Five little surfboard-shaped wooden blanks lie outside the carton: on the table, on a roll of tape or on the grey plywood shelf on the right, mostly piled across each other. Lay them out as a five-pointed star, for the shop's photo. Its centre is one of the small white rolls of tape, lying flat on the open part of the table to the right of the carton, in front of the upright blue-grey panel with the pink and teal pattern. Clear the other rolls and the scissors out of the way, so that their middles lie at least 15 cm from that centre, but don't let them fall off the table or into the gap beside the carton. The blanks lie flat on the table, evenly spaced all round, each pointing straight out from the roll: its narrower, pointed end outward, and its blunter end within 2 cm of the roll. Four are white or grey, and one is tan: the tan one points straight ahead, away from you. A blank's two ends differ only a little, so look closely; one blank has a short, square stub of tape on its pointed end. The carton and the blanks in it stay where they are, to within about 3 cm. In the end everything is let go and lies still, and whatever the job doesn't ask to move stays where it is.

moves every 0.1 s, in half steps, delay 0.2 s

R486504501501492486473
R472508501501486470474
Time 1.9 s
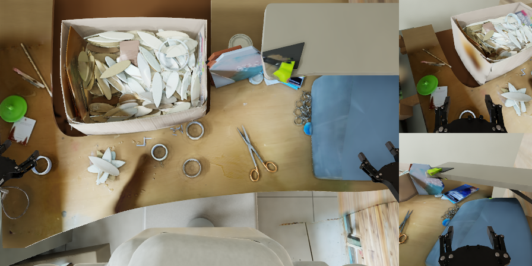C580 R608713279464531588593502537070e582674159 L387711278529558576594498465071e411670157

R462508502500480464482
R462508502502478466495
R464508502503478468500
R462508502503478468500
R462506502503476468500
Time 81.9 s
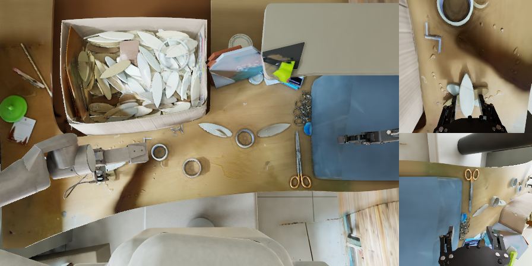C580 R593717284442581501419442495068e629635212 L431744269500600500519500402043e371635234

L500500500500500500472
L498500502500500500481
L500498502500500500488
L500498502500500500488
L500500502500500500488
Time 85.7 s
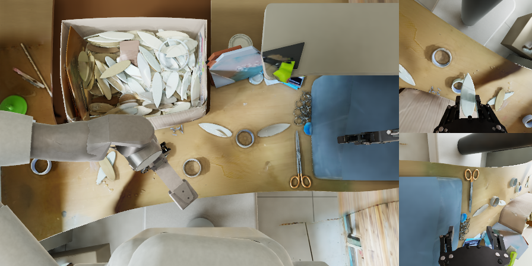C580 R593717284442581501419442495068e629635212 L471721270499600495422496438029e399617269

L530510499504522498490
L526510499502520498490
L526512501502520500490
L528512501502520500490
L530512499502522498490
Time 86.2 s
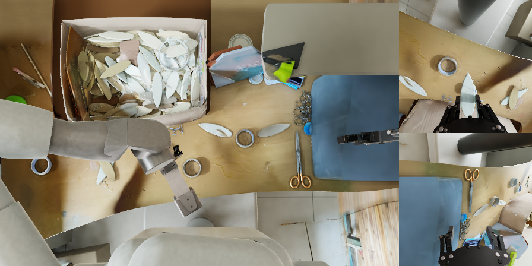C580 R593717284442581501419442495068e629635212 L478723271499600498412498452029e406617273

L530510499502520498490
L530510499500520500490
L530512501500522500490
L530512501502522498490
L528512499502520498490
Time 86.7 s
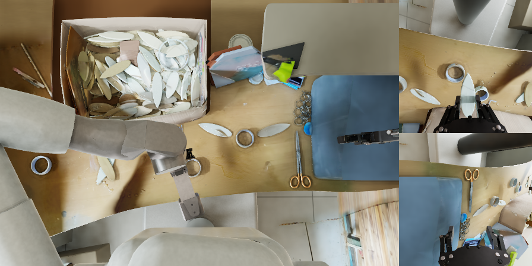C580 R593717284442581501419442495068e629635212 L485726271499600499405499469029e414618277

L528512499500520500490
L528512499498520500490
L528512499500520500490
L528510499500520500490
L530510499500520500490
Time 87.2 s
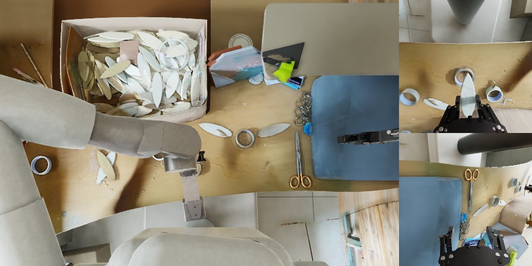C580 R593717284442581501419442495068e629635212 L492729271500600500401500487029e422619280

L530510501500520500490
L530512499500522500490
L530512499500520500490
L530510499498520500490
L530510499498522498490e522522507
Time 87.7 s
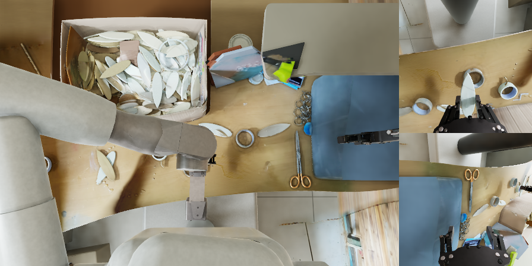C580 R593717284442581501419442495068e629635212 L498731272499600500400499505029e430620282

L532510501500520498490e520526505
L530512497500518500490
L530512497500520500490
L530512499500522500490
L530510499498522500490
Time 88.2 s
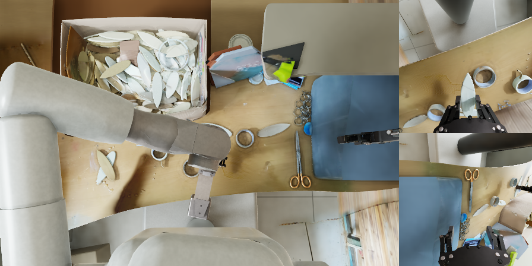C580 R593717284442581501419442495068e629635212 L505734272500600500403500523029e436624283

L528510499498520500490e516532503
L530510501500520500490e514538503
L530512495498518498490
L530510495500518498490
L526508497500518500490
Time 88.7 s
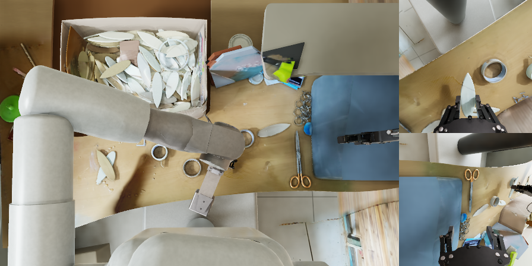C580 R593717284442581501419442495068e629635212 L512736272499600500408499540029e441629284

L518506497498514500490e510524500
L512510499500510500490e500530500
L512512495498506498490
L512514495498508500490
L512512497500508500490
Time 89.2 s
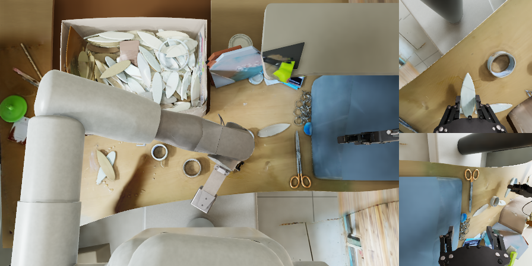C580 R593717284442581501419442495068e629635212 L516738272500600500413500550029e444634284

L510512496500506500490e502526498
L508512496498506500490e498528498
L508510494498506498490
L506506500
L504508496
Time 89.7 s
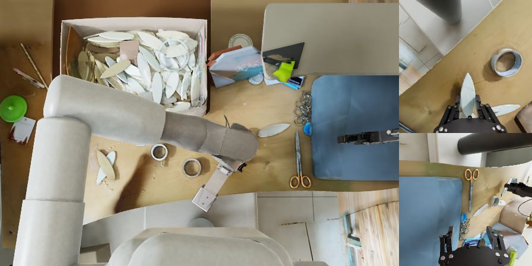C580 R593717284442581501419442495068e629635212 L518741273500600500417499555029e446638284

L502510496
L502510496e498524498
L502510498e496526498
L502512496
L502510498
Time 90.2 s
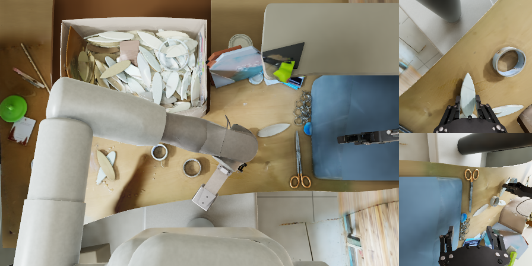C580 R593717284442581501419442495068e629635212 L518743272500600500417500556029e446640283

L502508498
L502508496
L502510496
L502510496
L502506496498500500516e498516498
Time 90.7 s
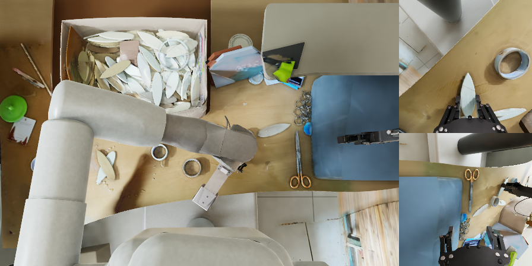C580 R593717284442581501419442495068e629635212 L518745273500600500417500556029e445643283

L502502496498500500516e498514498
L502500498500500500512
hold
hold
hold
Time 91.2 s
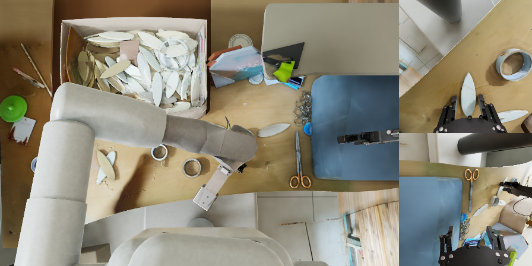C580 R593717284442581501419442495068e629635212 L519746272500600500417500556043e445644283

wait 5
L498482500
L498466500
L478454503500490500500
L458450504502480500500
L456466504502482500500
L466484502500488500500
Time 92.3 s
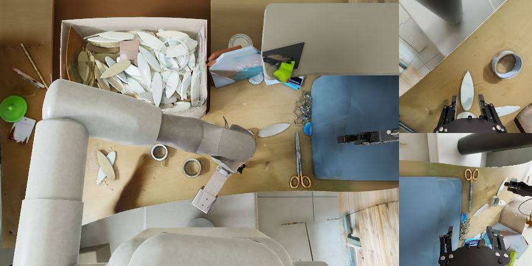C580 R593717284442581501419442495068e629635212 L515738272499600500413499550043e442640284

L468496501500490502500e482470501
L466496502502488502500e484464501
L466496506502488502500
L466496502500490500500
L468496501500490500500
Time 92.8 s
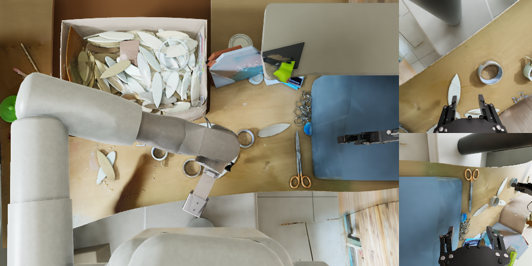C580 R593717284442581501419442495068e629635212 L507736271499600501409498541043e434634284

L468498501502490500500e482472497
L468500501502488502500e486468497
L466498504502488502500
L466498502500488500500
L466500500500490500500
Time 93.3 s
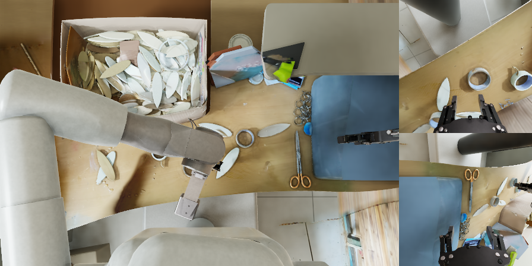C580 R593717284442581501419442495068e629635212 L500736271498600502405498532043e429630283

L468500499500490502500e482478495
L468500501502488500500e486474495
L480498505502492500500
L478498501500494502500
L474498501500492500500
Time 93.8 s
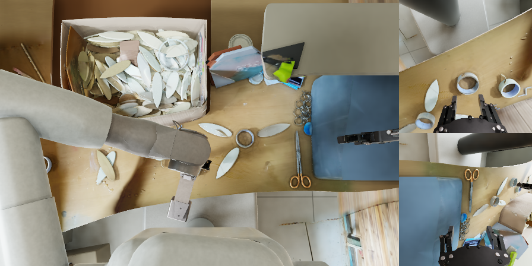C580 R593717284442581501419442495068e629635212 L493736271498600502403498524043e423627282

L466500502502488500500
L466500502502488500500
L468500499500488500500e480484491
L470498501500488500500e480484491
L468498501502490502500
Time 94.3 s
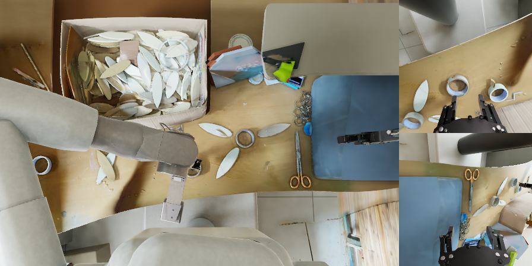C580 R593717284442581501419442495068e629635212 L486736270498600502401498516043e418626280

L468498499502488502500
L466500500500488500500
L466500502500488500500
L468500501502488500500
L470498501502490500500
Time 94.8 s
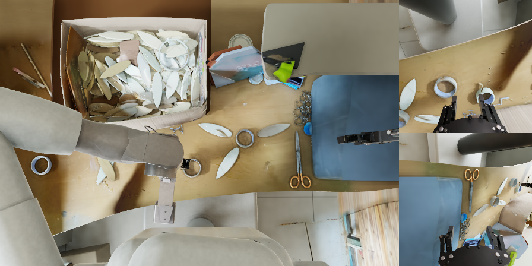C580 R593717284442581501419442495068e629635212 L478735270497600503400497506043e412624277

L468498499500490500500
L468498501502488500500
L468500501502488500500e461510480
L470500499500488500500e459514478
L470500495500488500500
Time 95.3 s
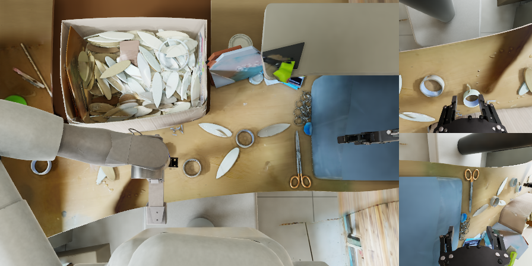C580 R593717284442581501419442495068e629635212 L471735271496600504400496497043e405623274

L470500497500488500500
L468500497500488500500
L468498501502488500500
L468498499502488500500e463510472
L470500499502488500500e460514468
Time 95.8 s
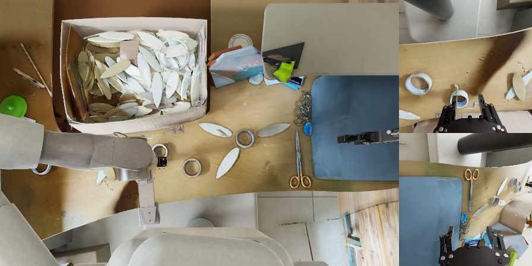C580 R593717284442581501419442495068e629635212 L463735270496600504401496487043e396625268

L470500497500488500500
L470500497500488500500
L468500499500488500500
L468500499500488500500e464512462
L468498499502490500500e462516460
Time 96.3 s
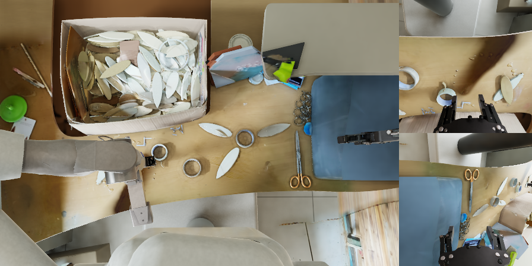C580 R593717284442581501419442495068e629635212 L456735269495600505403496477043e388626261

L470500495500488498500
L482500497500492498500
L482500499500492500500
L476498499500492500500
L468500499500488500500e472514459
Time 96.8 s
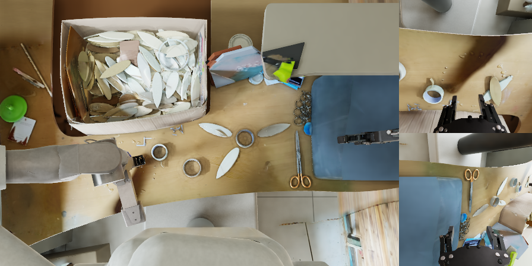C580 R593717284442581501419442495068e629635212 L450735269495600505405497470043e381628253

L468500499498488500500e472516457
L472500497498488500500
L474500499500490500500
L474500499500490500500
L478500499498492500500
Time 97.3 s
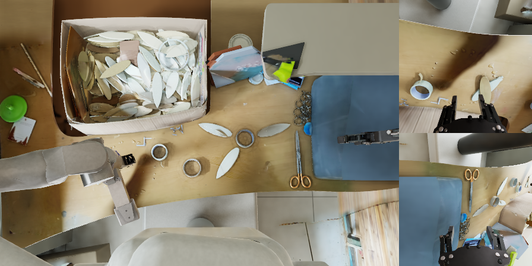C580 R593717284442581501419442495068e629635212 L443735269494600504408496462043e377630246

L482502501500494500500
L482504501502492500500e487514471
L482506499502492500500e487516471
L486506495500494500500
L488504497500494500500
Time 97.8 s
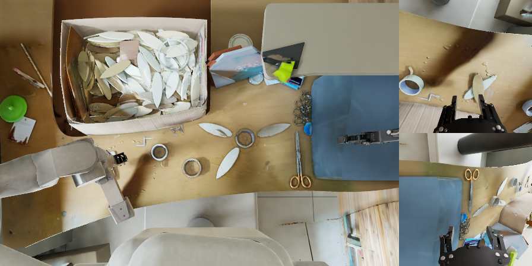C580 R593717284442581501419442495068e629635212 L438736269494600504410496456043e374631240

L488504499
L488504499500496500500
L490504498500496498500
L490504498502494498500
L488504501
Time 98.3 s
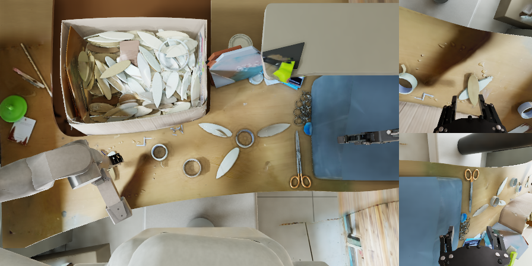C580 R593717284442581501419442495068e629635212 L436736269494600504412497453043e372632236

L490504498500496500500
L492504498
L490504500500496500500e495512484
L490504498500494500500e495512480
L490506496
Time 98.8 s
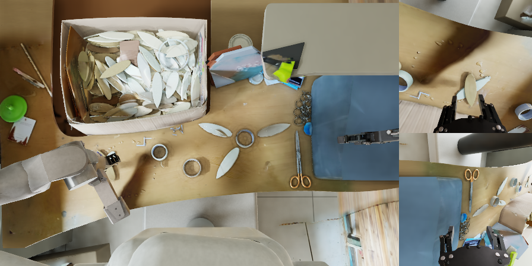C580 R593717284442581501419442495068e629635212 L433737269494600505413497450043e371633233

L490504498502496500500
L490504500
L494502498
hold
hold
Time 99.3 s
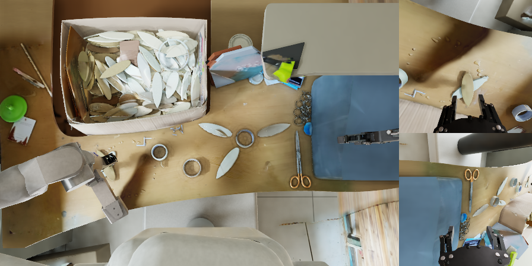C580 R593717284442581501419442495068e629635212 L431738269493600506415497448043e370634230

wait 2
L500504502
L500508502502498500500
L498510502
L498510500504500500500
L500506500
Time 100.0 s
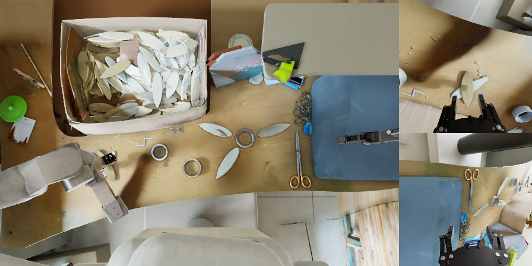C580 R593717284442581501419442495068e629635212 L431739269493600507415498447043e370634230

L500508496
L500508500502498502500
L498510502
L500510498504500500500
L500508500e498508494
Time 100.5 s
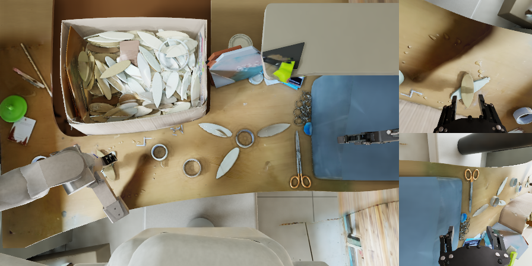C580 R593717284442581501419442495068e629635212 L431741269493599510415499447043e370635230

L500508496
L500508498
L498508498
L500510500
L502506500
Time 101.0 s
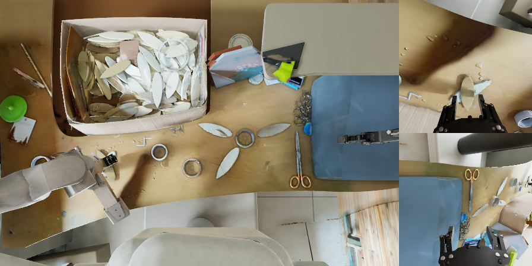C580 R593717284442581501419442495068e629635212 L430743269493599511415500447043e370636230

L502506500
L500506500
L500506500
L500506498
L500506498
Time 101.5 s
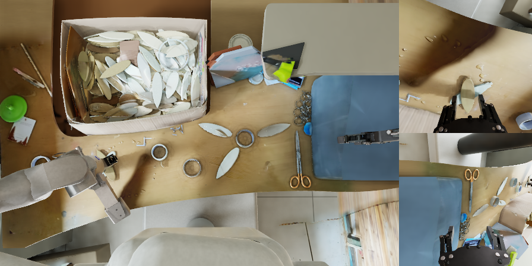C580 R593717284442581501419442495068e629635212 L431744270493599511415500447043e371636231

L500506500
L502504500
L500500500
hold
L500498500
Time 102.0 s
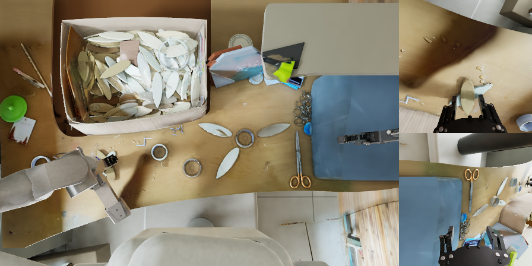C580 R593717284442581501419442495068e629635212 L431745269493599511415500447044e371637232

hold
L500500500500500500472
L500500500500500500472
L500500500500500500481
L500500500500500500489
L500500500500500500489
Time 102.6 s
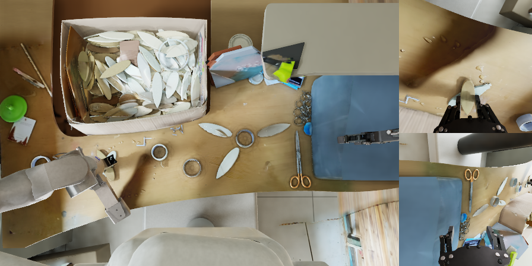C580 R593717284442581501419442495068e629635212 L430745269493599511415500447028e371636231

L500500500500500500489
L500492500
L500484500
L500472500498500500490
L500462502494500500490
L500472506
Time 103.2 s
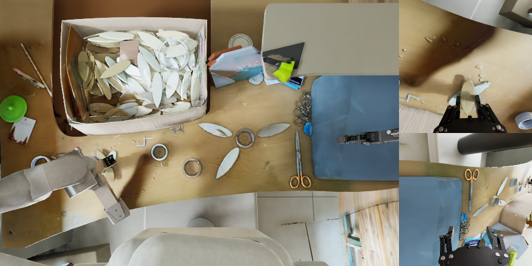C580 R593717284442581501419442495068e629635212 L430742269493599510415499447028e370636230

L500488508
hold
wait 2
L510486502496502498490
L522470503492504498490
L545456514494508500490
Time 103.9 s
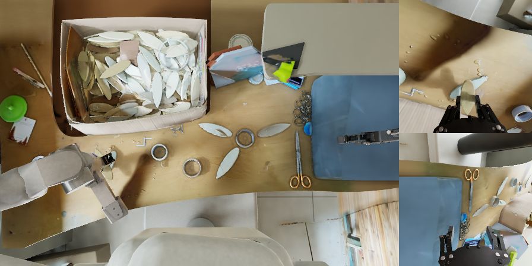C580 R593717284442581501419442495068e629635212 L431738269493600506415498447028e371635231

L565450519496510500490
L585440524500512500490
L595432526504514500490
L601428527508516498490
L601428525512516497490e564456589
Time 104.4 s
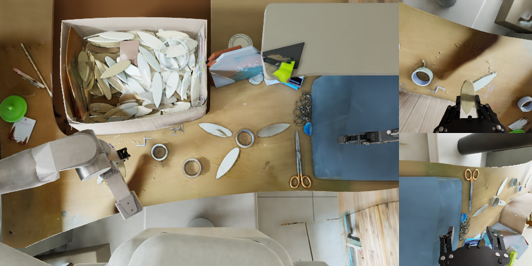C580 R593717284442581501419442495068e629635212 L447725272493600503412495453028e377631246

L603428525512516495490e572448585
L603428527512516495490
L573456523508510498490
L547484514504506500490
L530498509502504500490e539466524
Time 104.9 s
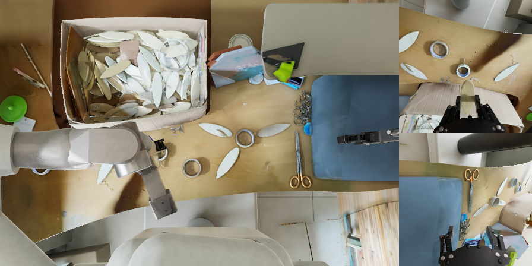C580 R593717284442581501419442495068e629635212 L471709277497599511407501463028e392623264

L530500507e541458522
L527498513502504502490
L529498511
L530498509500504500490
L526500505500504500490e537464512
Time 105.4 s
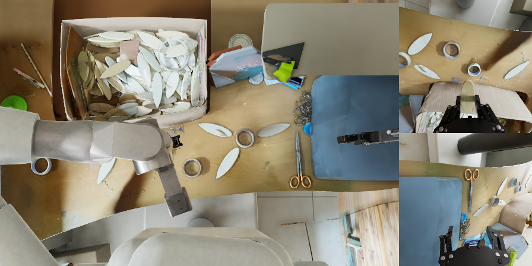C580 R593717284442581501419442495068e629635212 L478709279497599511406501466028e401616270

L526506505500504500490e541458512
L523510513504504502490
L525514511502504500490
L526514509e537482512
L526514507500504500490e541478510
